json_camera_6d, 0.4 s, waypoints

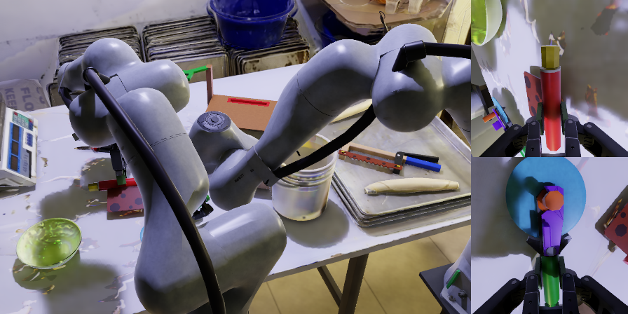R -132 148 1263, -26 65 71, -74 -61 28, 26. L -316 63 1354, 9 99 6, -10 -5 99, 26. Camera 966, -1 -77 -64
{"right": {"position": [-0.132, 0.148, 1.263], "rotation": [-0.616, 0.454, -0.644, -0.744, -0.605, 0.284], "gripper": 0.026}, "left": {"position": [-0.316, 0.063, 1.354], "rotation": [-0.991, 0.095, -0.093, -0.098, -0.051, 0.994], "gripper": 0.026}}

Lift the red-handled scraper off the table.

{"right": {"position": [-0.138, 0.157, 1.281], "rotation": [-0.649, 0.416, -0.637, -0.707, -0.641, 0.301], "gripper": 0.000}, "left": {"position": [-0.316, 0.063, 1.354], "rotation": [-0.991, 0.095, -0.094, -0.099, -0.052, 0.994], "gripper": 0.000}}
